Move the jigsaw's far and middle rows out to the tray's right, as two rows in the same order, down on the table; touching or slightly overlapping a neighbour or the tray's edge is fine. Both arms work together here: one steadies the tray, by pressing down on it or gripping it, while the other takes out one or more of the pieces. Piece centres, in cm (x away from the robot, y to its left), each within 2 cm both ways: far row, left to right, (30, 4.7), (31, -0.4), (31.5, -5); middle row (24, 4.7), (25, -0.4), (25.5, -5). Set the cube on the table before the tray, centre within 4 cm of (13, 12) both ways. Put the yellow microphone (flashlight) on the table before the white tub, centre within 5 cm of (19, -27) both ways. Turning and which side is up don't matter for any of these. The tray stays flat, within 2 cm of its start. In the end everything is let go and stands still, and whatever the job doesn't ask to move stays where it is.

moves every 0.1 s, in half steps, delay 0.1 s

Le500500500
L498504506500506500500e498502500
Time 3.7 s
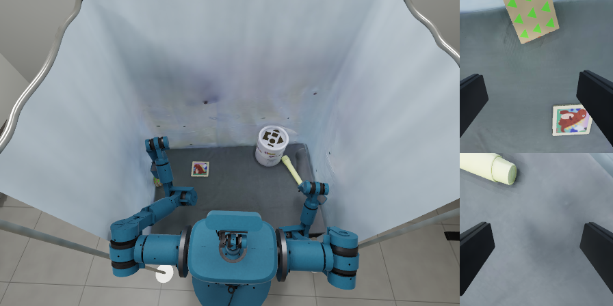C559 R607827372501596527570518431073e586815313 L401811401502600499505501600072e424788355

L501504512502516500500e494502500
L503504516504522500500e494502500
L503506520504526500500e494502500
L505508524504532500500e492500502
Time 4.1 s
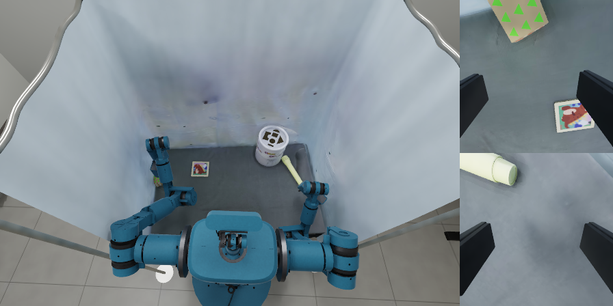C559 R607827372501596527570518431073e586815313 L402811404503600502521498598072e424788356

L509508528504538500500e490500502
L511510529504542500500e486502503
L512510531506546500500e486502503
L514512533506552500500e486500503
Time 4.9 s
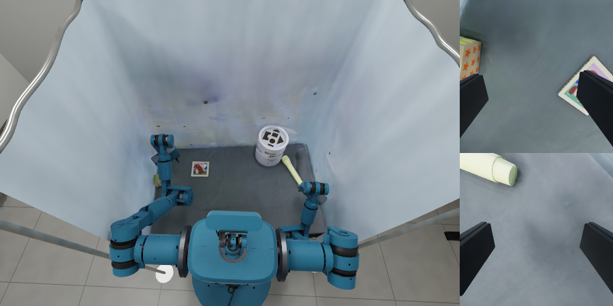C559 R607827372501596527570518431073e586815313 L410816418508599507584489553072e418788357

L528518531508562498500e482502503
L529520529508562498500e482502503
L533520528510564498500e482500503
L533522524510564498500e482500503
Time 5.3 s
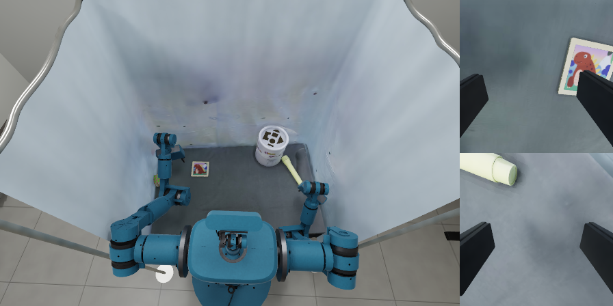C559 R607827372501596527570518431073e586815313 L418819426515598510599485504072e414788358

L535522520510562496500e482500505
L535522518510562496500e480500505
L535522516510560496500e480498505
L535522512510558494500e482498505
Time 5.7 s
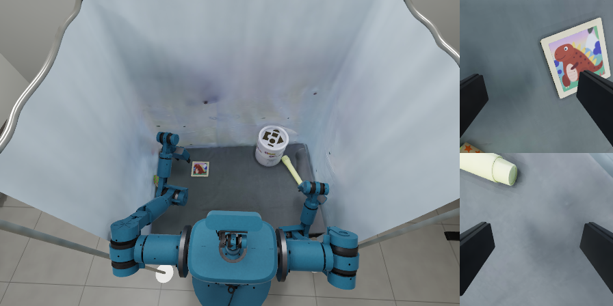C559 R607827372501596527570518431073e586815313 L426824430523597509588483455072e411788359

L535522510510556494500e482500503
L532522508512554493500e482500503
L530522505512552491500e482500501
L530522503512548491500e484500501
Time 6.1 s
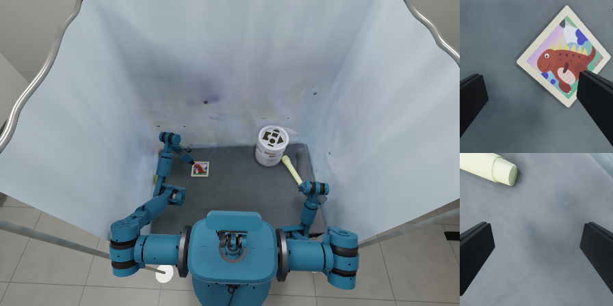C559 R607827372501596527570518431073e586815313 L435828432532594505558485420072e407788360

L528520501512544491500e484500501
L526518499512542491500e484498503
L522516499512538491500e486498503
L520516499510534494500e488498503
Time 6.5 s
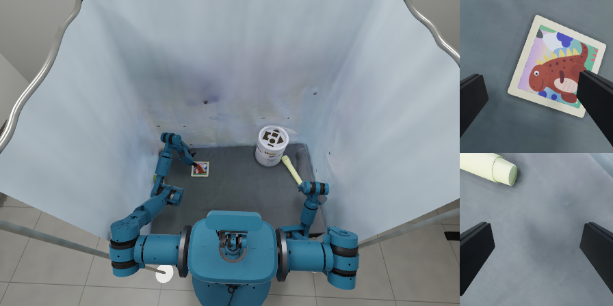C559 R607827372501596527570518431073e586815313 L441831432540591503527491404072e404787360

L518516499510530494500e488496503
L516514499508526494500e488498503
L514512497508522494500e490498502
L510510498508518494500e492500500
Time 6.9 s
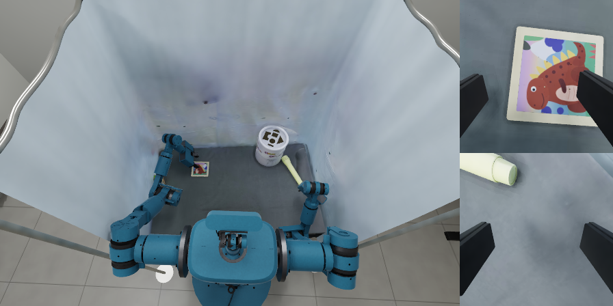C559 R607827372501596527570518431073e586815313 L445834432545589500506497400072e402787360

L506506500506514496500e494498502
L504506498502510498500e496498502
L502504500e498498502
Le498500500
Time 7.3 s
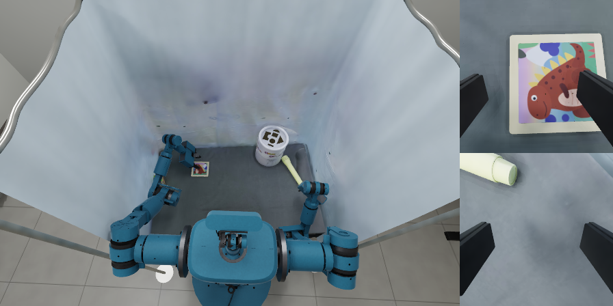C559 R607827372501596527570518431073e586815313 L447835431547588498498499400072e401787361

hold
hold
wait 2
R490498508504500498460 L500504498500502500460
R479496515506500494460 L502506500502502500460
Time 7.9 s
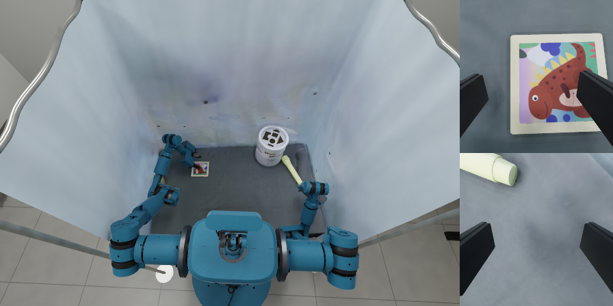C559 R606827372502596528570518431059e585815312 L447835431547588498497499400059e401787361

R455492532513498487460 L502506500500500500460
R434488549521496481460e486508467 L502504498500500500468
R409488554525494477472e488510455 L502504500500500500483
R395488559531494472487 L502506500500500500493
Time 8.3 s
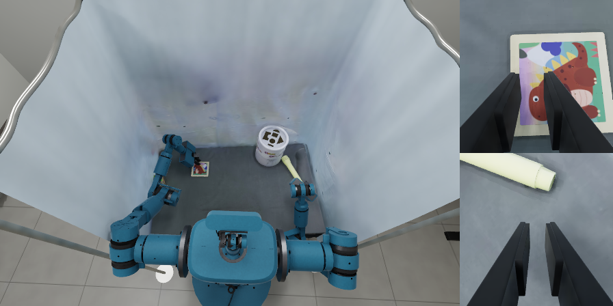C559 R593824383514589543574519435000e581816306 L447836432547588499498500400014e401787361

R380494552533488476500 L502504500
R374498542533482480500e508510454 L500504500
R375504532533482482500e528510467 L500504500
R377508528533480480500 L502504500
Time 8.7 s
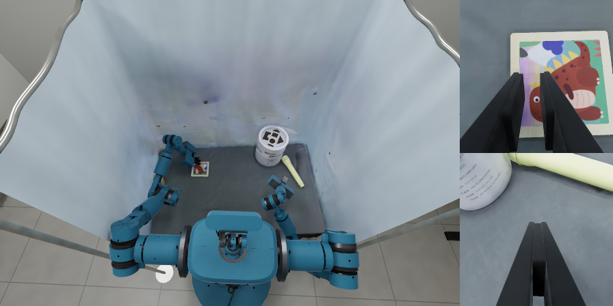C559 R566822394522571567583523449000e579818296 L447836432547588499498500400012e401787360

R373510522531476482500 L502504500
R371510522529470487500e522502501 L502504500
R371510522529470489500e525498521 L502504500
R375508524531470486500 L502504500
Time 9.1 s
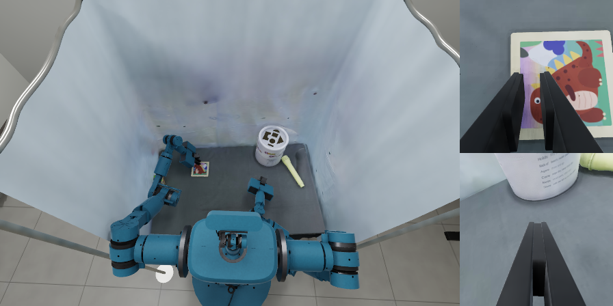C559 R537824400513550586593524472000e581818295 L447837432547588499498500400012e401787360

R373510522525466487500 L500504500
R373510522519464489500 L500504498
R371506522520462491500 L502504498
R371506522520462491500e499480564 L502504500
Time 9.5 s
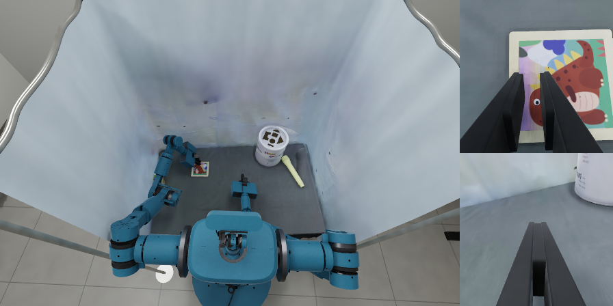C559 R508826405490534594598518504000e581816303 L447838432547588499498500400012e401787360

R373510524516460489500e491474572
R373510526513458487500 L502504500
R375518524507460488500 L502504500
R377524524505460486500 Le490498500
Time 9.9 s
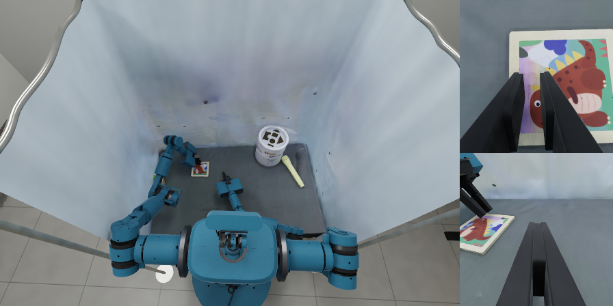C559 R479829410463527589593509536000e578810316 L448838432547588499498500400012e401787360

R397526521505466488500 L500502500e488498501
R415530518504472490500 L498504500
R445522513502482494500e474468539
R468512508502490496500e485476531 L502502500
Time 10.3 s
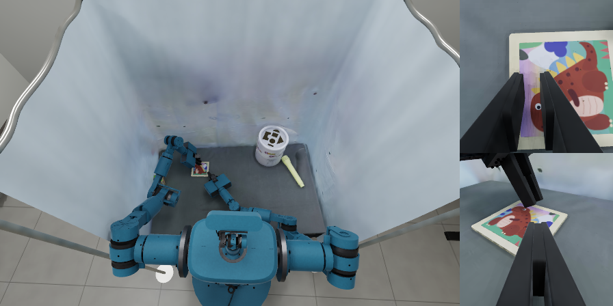C559 R459835413447528580583502555000e571803325 L448839432547588499497500400012e400787360

R484506505502494496500 L502502500
hold
hold
hold
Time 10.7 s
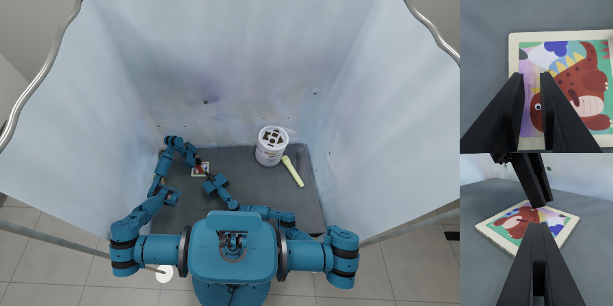C559 R458836414445529579582500557000e570801328 L448839432547588499498500400012e400787360

R506504496
R512508491
R510512496
R502514498
R500510500
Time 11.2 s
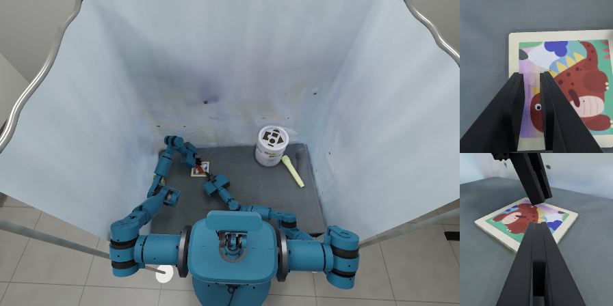C559 R460838413445529579582500557000e571801328 L448839432547588499498500400012e400787360

R500508500e503492512
R500506500e503492514
R500504502
hold
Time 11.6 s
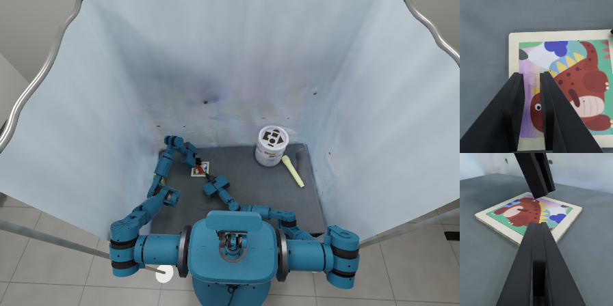C559 R459840412445529578582500557000e571801329 L448839432547588499498500400012e400787360

hold
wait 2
R502502500 L500508496
R502504498 L500516494
R502504500 L500516496
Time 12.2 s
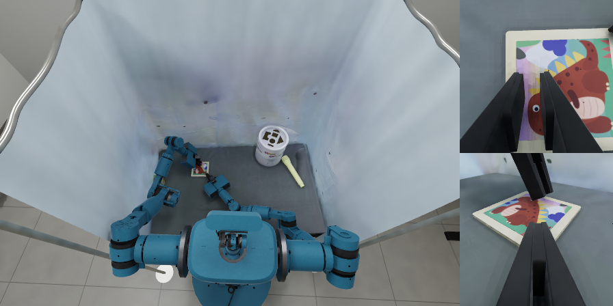C559 R459840412445529578582500557000e571801329 L448841431547588499498500400012e400788360

R502504500 L502510500
R502504500 L506504500
R502504500 L506502498
Re503492512 L504494502
